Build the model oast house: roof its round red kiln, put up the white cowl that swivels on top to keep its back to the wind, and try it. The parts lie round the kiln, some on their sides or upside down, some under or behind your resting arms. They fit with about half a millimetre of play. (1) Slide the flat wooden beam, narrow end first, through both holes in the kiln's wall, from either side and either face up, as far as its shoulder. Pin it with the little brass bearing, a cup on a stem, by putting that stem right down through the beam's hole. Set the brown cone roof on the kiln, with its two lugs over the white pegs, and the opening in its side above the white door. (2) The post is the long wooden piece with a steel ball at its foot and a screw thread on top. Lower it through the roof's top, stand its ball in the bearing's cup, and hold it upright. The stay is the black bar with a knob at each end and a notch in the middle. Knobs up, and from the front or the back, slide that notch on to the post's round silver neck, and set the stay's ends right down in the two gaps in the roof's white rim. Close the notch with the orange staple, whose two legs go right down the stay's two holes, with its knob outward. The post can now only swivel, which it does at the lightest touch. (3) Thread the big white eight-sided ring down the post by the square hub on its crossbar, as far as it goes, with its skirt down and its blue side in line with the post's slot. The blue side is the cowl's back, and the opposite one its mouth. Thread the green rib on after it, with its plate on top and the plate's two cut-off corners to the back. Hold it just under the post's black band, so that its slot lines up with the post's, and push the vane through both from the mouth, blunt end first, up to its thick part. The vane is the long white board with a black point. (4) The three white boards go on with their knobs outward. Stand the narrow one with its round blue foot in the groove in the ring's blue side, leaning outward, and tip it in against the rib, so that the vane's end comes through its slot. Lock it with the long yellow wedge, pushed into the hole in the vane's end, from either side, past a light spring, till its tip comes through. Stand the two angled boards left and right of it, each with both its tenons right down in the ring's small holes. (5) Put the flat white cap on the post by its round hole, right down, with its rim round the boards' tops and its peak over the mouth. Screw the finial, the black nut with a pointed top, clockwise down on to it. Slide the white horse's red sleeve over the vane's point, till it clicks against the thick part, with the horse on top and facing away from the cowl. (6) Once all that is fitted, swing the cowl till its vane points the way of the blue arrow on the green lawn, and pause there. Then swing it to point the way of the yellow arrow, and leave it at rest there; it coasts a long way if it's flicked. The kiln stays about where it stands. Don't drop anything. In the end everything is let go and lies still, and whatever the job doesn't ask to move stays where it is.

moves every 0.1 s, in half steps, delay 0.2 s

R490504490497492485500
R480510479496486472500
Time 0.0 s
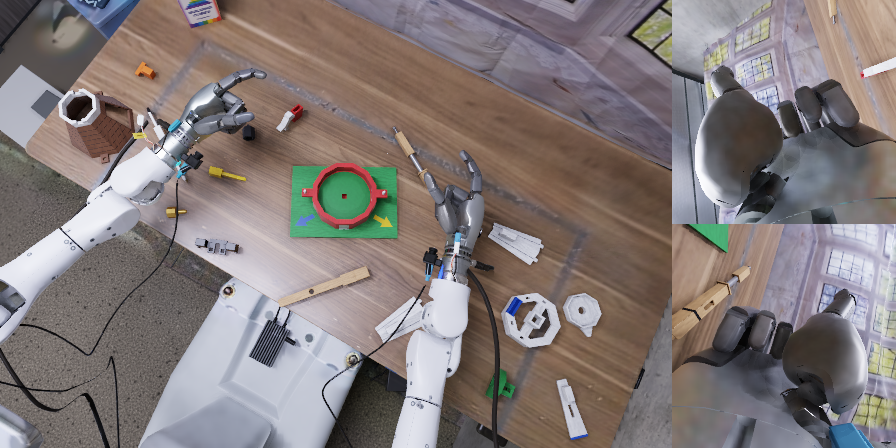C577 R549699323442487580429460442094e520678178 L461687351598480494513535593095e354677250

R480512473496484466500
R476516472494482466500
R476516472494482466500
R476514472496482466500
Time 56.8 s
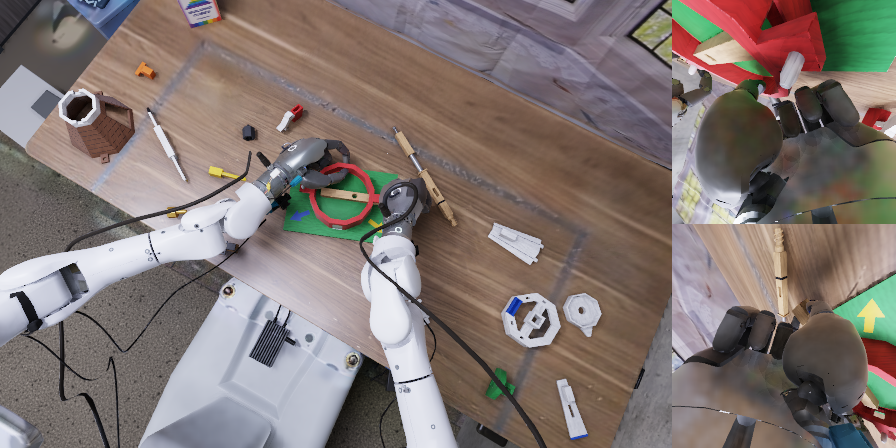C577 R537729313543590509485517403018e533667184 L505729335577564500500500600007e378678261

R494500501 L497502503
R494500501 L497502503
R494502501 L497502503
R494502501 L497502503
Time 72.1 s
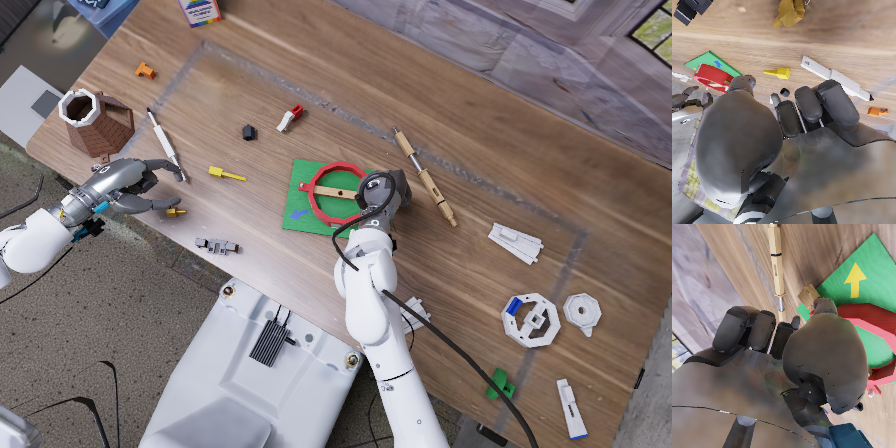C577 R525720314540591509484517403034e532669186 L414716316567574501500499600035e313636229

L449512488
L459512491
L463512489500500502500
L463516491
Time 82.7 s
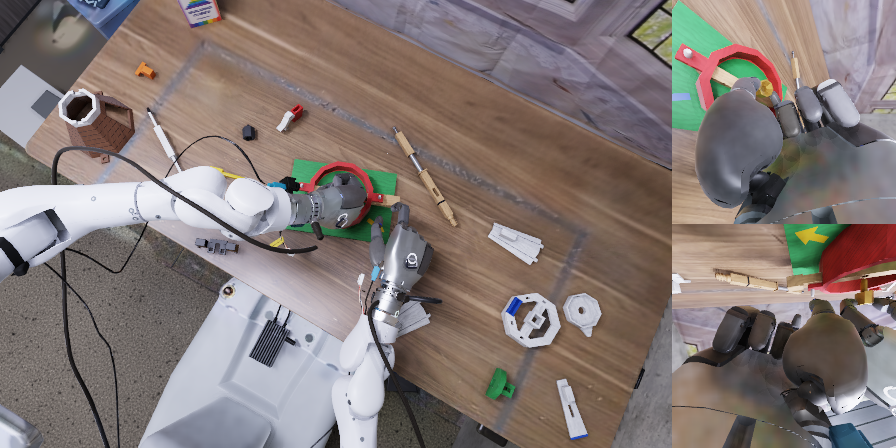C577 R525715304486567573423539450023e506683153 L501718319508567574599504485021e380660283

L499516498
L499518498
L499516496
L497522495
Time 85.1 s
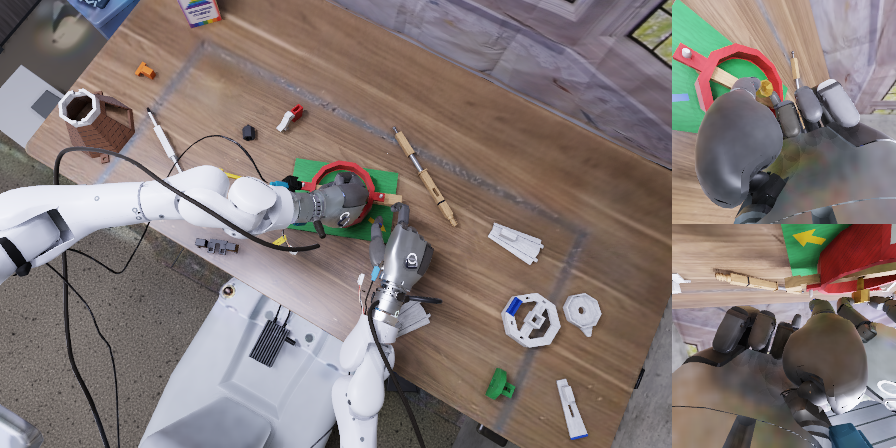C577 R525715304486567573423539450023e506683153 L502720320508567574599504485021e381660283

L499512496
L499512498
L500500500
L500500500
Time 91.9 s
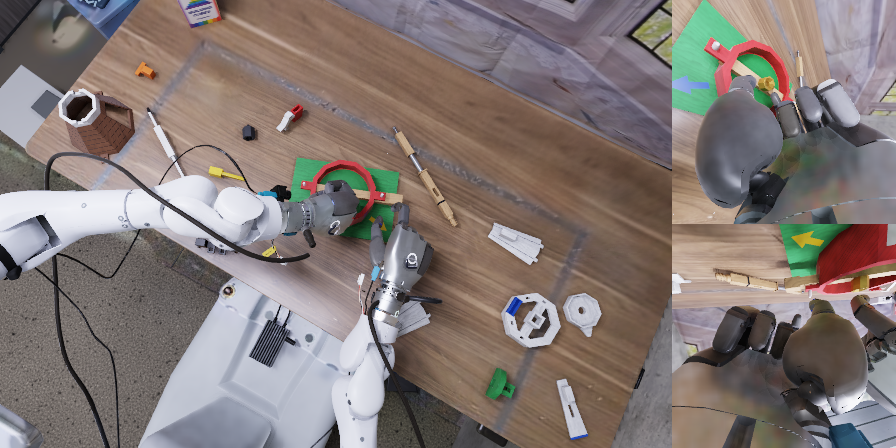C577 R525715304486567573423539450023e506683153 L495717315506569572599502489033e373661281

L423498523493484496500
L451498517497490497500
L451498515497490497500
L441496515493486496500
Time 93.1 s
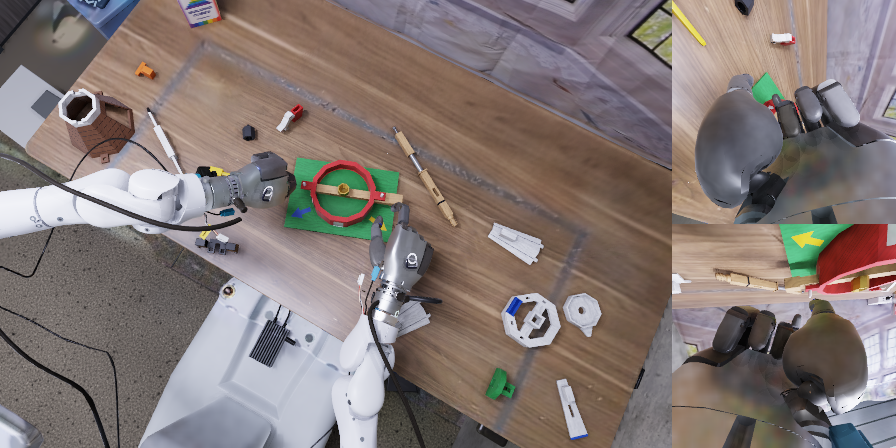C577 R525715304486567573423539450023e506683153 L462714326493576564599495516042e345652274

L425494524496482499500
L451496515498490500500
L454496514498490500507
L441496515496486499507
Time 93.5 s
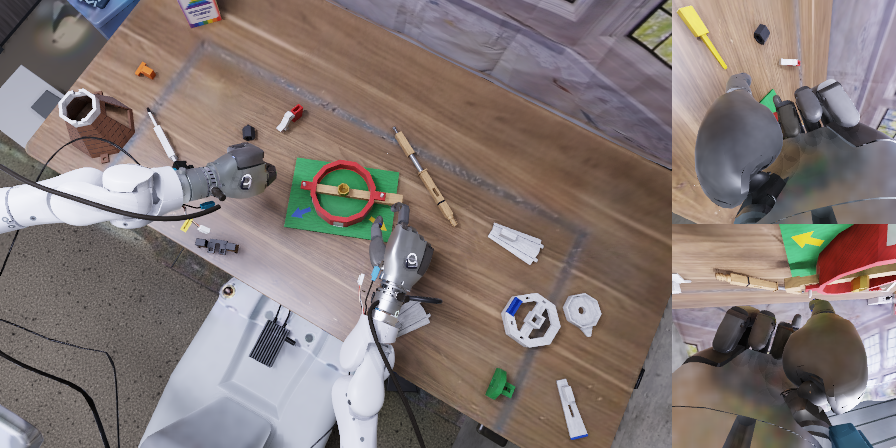C577 R525715304486567573423539450023e506683153 L451712329488578561597494526048e338646272

L425494524496482499500
L452498513498490500500e476484480
L452496513500490502508e478486479
L441498515496486499507
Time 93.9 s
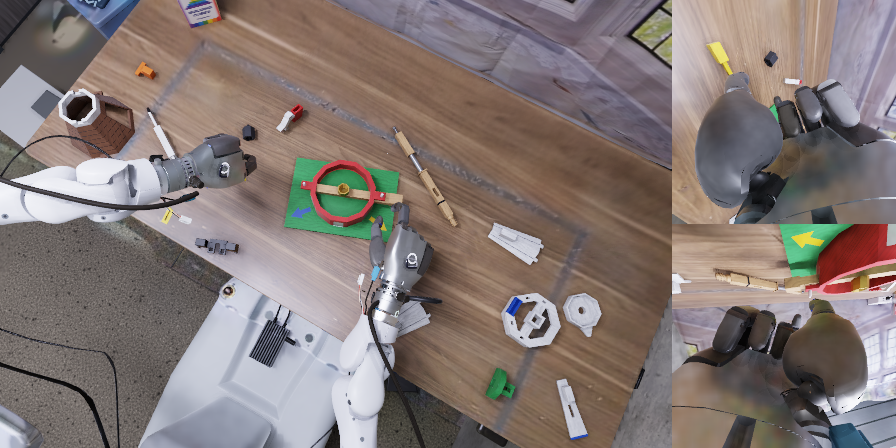C577 R525715304486567573423539450023e506683153 L440711333484580558594494535054e332639269

L426494526498482500500
L451496515500488502500
L452498512497490503508e484482482
L441496515496486501508e480470479
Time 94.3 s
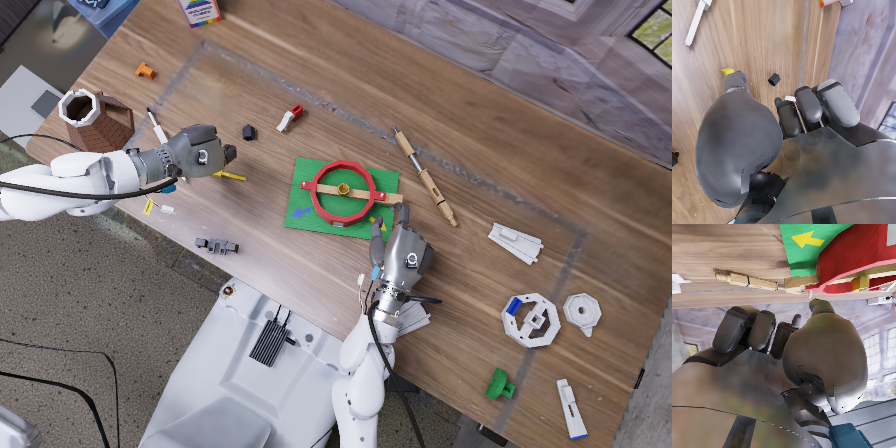C577 R525715304486567573423539450023e506683153 L429710336479581555590494544060e328632266

L424492526498482501500
L451496515501490502500
L452498513501490502508e487492478
L441498515498486501508e481510465
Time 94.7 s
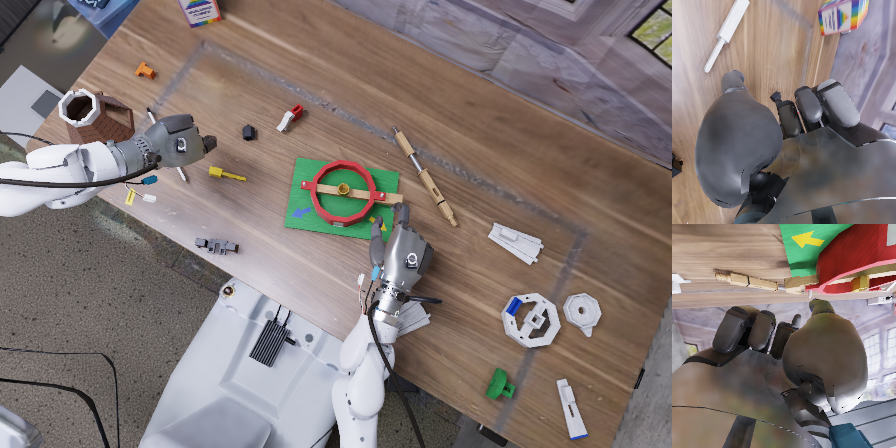C577 R525715304486567573423539450023e506683153 L419708340473582551585495552067e325627263

L425494522498482501500
L452496513498488501500
L452496513500488502507
L442494519500486502507e489558458
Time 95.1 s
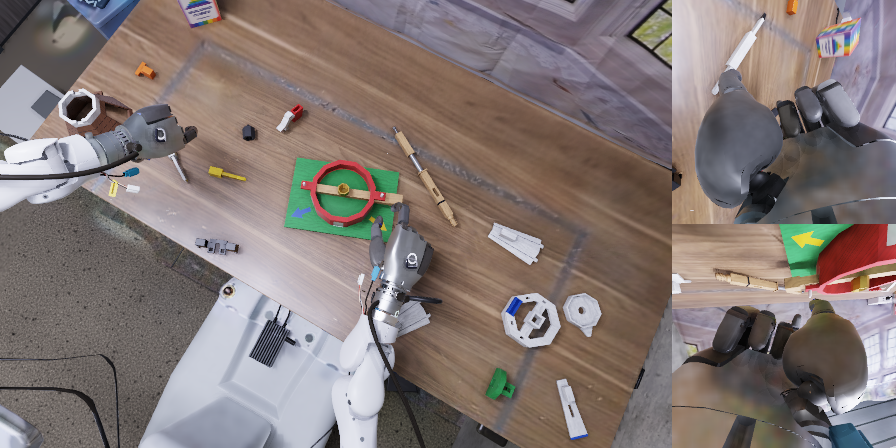C577 R525715304486567573423539450023e506683153 L407707343468582547580496561075e322631256

L427494524500480502500e490564453
L459492517500486498500
L459486519502488500509
L442492519499486504508
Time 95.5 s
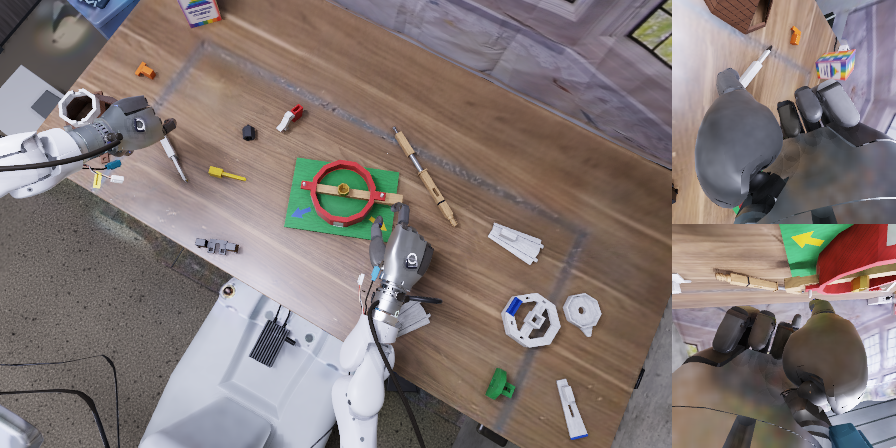C577 R525715304486567573423539450023e506683153 L397706346463582544573497568080e320637251

L427494524501482504500e498526475
L453496516501490502500e501528480
L456496514500490500505
L444488522501486502505
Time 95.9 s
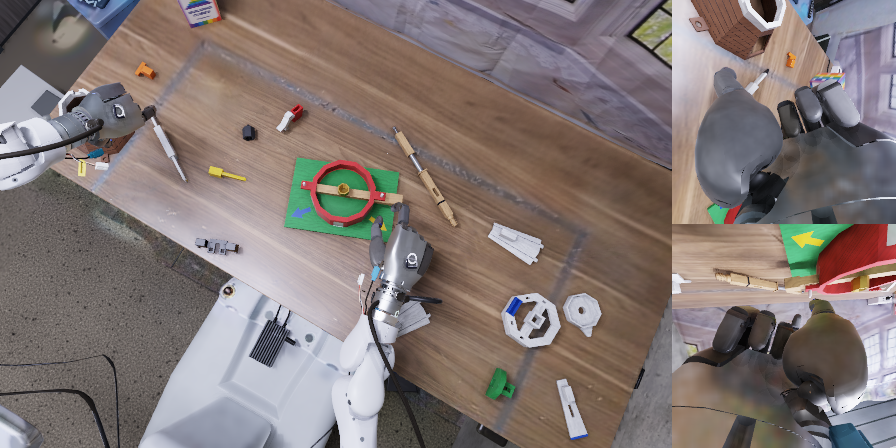C577 R525715304486567573423539450023e506683153 L386706350457581540567499574087e319639247

L431488525503482505500
L454494514501490504500
L462496512501492504500
L462498512501492504500
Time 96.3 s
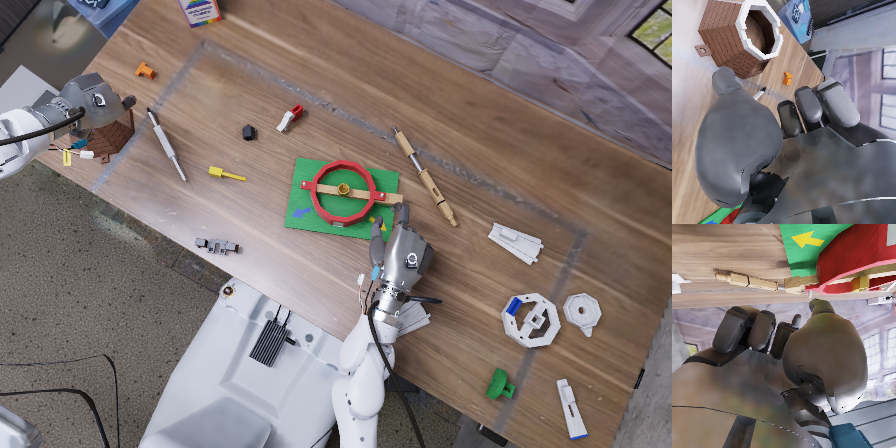C577 R525715304486567573423539450023e506683153 L376703354452579537561499580091e319641245

L464498512501492502500
L471498510501492502500
L476498507501494502500
L480498506501496502500
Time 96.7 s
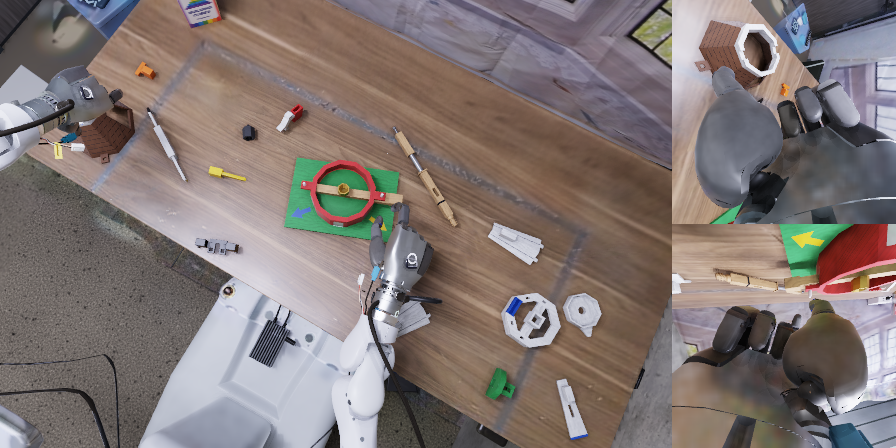C577 R525715304486567573423539450023e506683153 L369702356448578535556500583091e319641245

L483498504501496502500
L483500504
L483500504500496502500
L483500504
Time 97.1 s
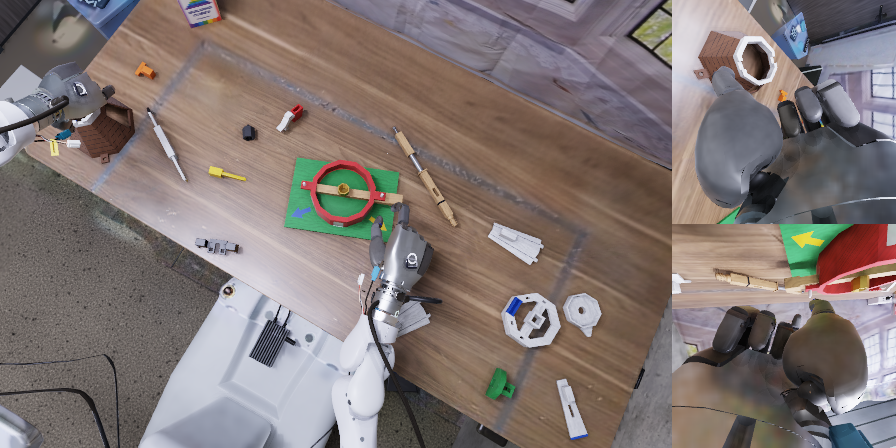C577 R525715304486567573423539450023e506683153 L367702357447577535554500584091e319641244

L491500502
L498498501
hold
hold
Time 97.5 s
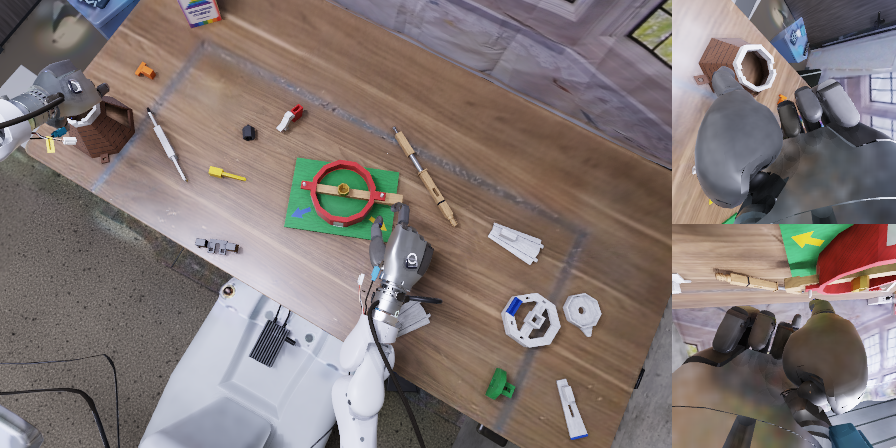C577 R525715304486567573423539450023e506683153 L365702358446577534553500585091e319641244

L481522510
L469540519
L461548518
L475534511
L481526510
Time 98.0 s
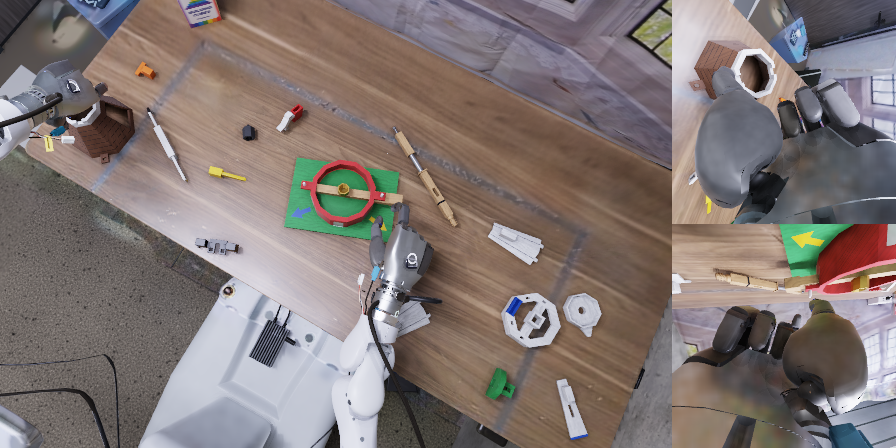C577 R525715304486567573423539450023e506683153 L360708361446577534553500585091e319641245

L486522509
L484522509
L488518507
L490514506
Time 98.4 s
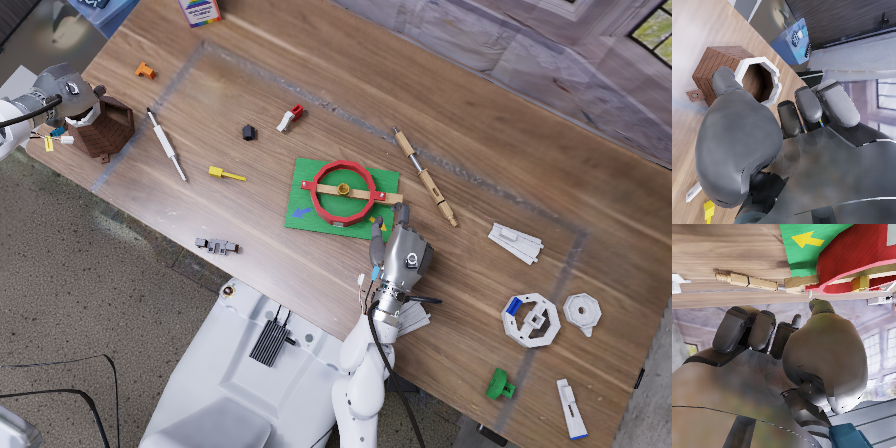C577 R525715304486567573423539450023e506683153 L357712362446577534553500585091e319641245

L490512506
L493508504
L495508505
L495508505
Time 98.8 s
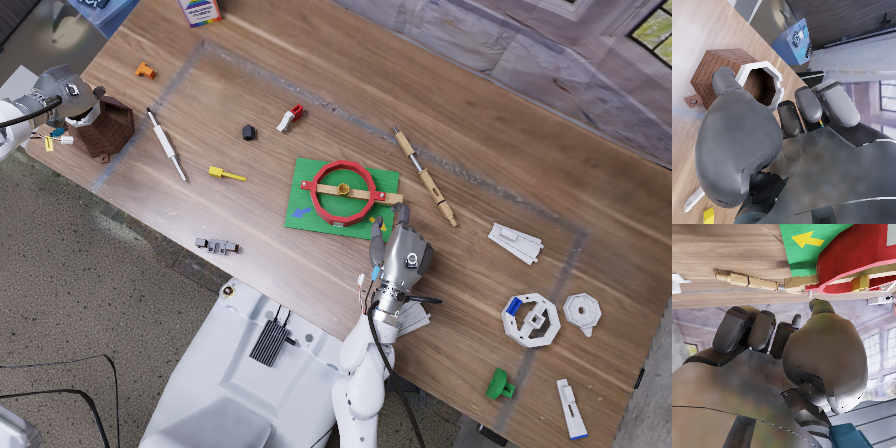C577 R525715304486567573423539450023e506683153 L355714363446577534553500585091e319642246

L493508504
L495506503502498500460
L498502501502500500460
L500502500500500500460
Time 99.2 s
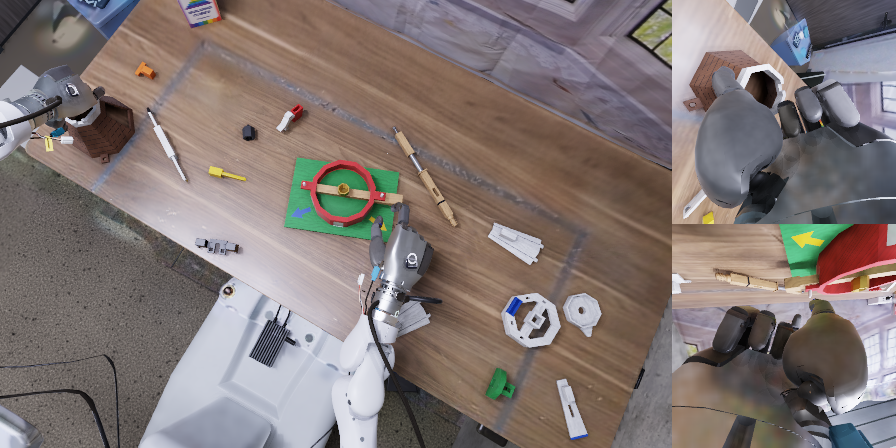C577 R525715304486567573423539450023e506683153 L354715364445576534553500585077e320642246

L500502500500500500460
L500502500500500500460
hold
hold
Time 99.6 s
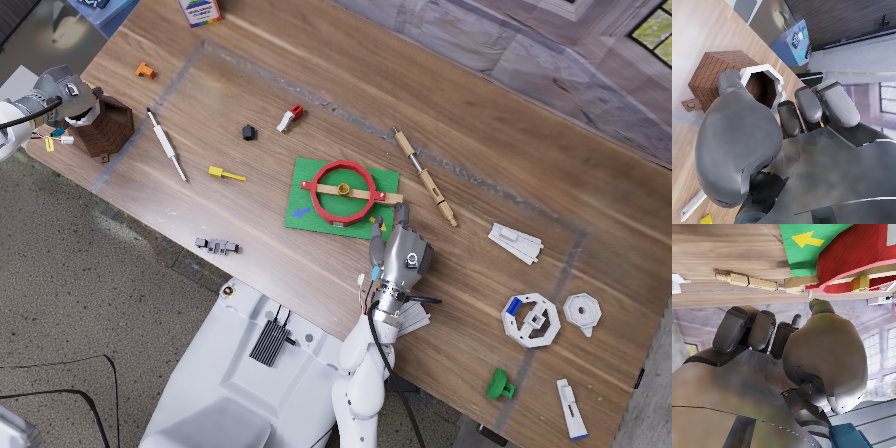C577 R525715304486567573423539450023e506683152 L354716364445576534553500585077e319641246

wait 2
R519490480 L507476497500502500490
R538478460 L511450496500504500490
R542478462 L510448500
R534478467 L527450498502510500490
R532478466 L548456488500518500490
R540476462 L561452485502524500490
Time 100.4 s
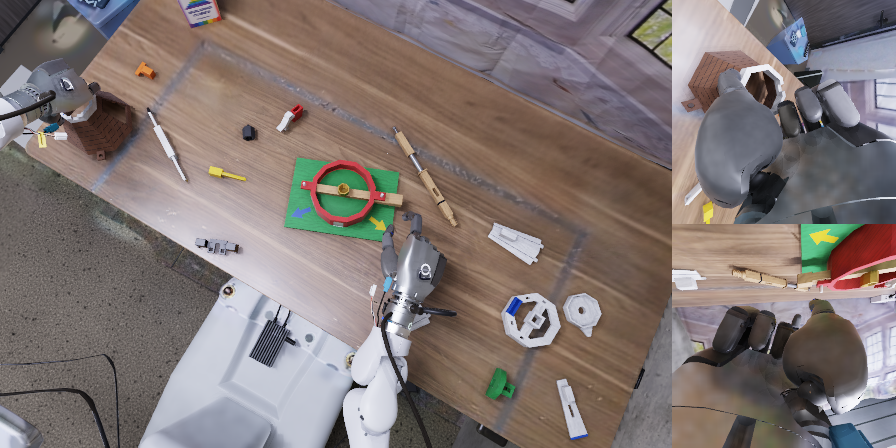C577 R531712298486567573423539450023e509680146 L357708363447577536556500583077e319640245

R526484475 L536466494502514500490
R524484475 L539472491502514500490
R528480469 L550470487502520500490e501500502
R540476462 L568464483500526500490e503500507
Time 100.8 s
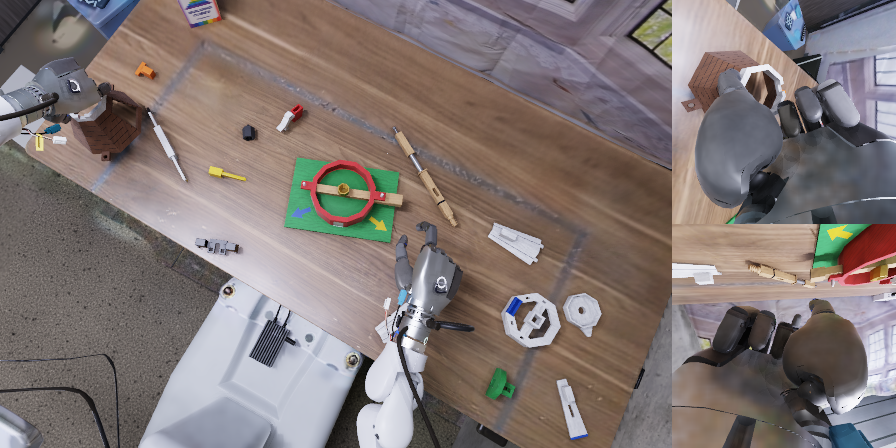C577 R536708292486567573423539450023e512677141 L366702360451577542565500576077e318638246

R526484477 L541472493502514500490
R510494490 L542470495502514499490
L556470488502520500490
L571464486502526500490
